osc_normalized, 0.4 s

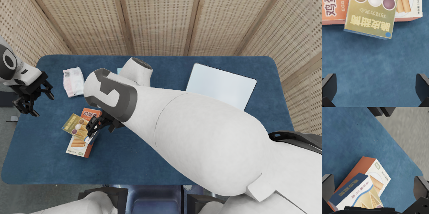R 289 233 190, -51 49 -71, -45 55 70, 85. L 380 488 187, -29 -11 -95, -94 21 27, 85. Camera 145 -5 847, 38 2 -93, 8 -100 1

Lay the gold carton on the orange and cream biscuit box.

done
